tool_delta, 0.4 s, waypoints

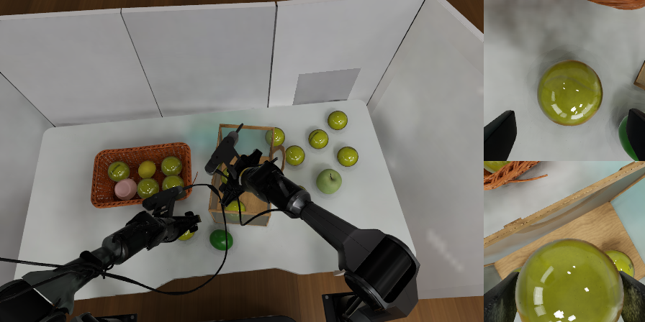R -33 774 321, -32 88 35, 55 -13 83, 64. L -190 864 204, 9 97 22, 94 -16 31, 86. Camera 956, -1 90 43, 100 1 0

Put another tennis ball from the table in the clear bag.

R501500499500500500489 L499499502501499499501
